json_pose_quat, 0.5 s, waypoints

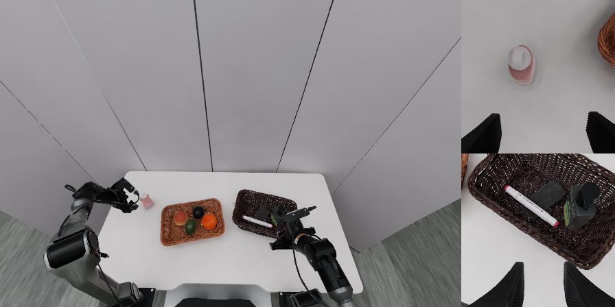R 202 -249 250, 51 17 -84, 35 -94 3, 32. L 360 408 171, 31 -23 -92, -60 -80 0, 71. Camera -64 -50 1000, 66 0 -75, 1 -100 1
{"right": {"position": [0.202, -0.249, 0.250], "rotation": [0.037, -0.944, -0.173, -0.280], "gripper": 0.032}, "left": {"position": [0.360, 0.408, 0.171], "rotation": [0.061, 0.930, -0.310, 0.188], "gripper": 0.071}}

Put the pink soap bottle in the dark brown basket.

{"right": {"position": [0.176, -0.262, 0.266], "rotation": [0.056, -0.919, -0.119, -0.373], "gripper": 0.033}, "left": {"position": [0.389, 0.414, 0.155], "rotation": [0.080, 0.906, -0.364, 0.202], "gripper": 0.072}}
